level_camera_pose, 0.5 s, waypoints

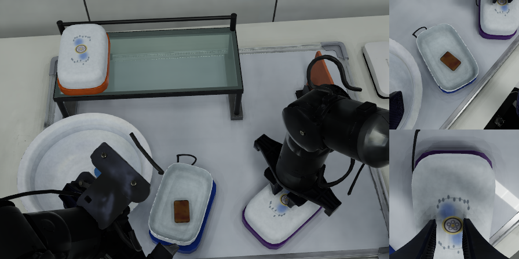R 136 651 283, 0 100 0, 66 0 -76, 22. L -74 550 200, 39 83 40, 72 0 -70, 100. Camera 729, -1 85 52, 100 1 0
R534663321500600500566500424022 L481637300539583540572500430100

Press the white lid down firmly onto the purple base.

R534663321500600500566500424005
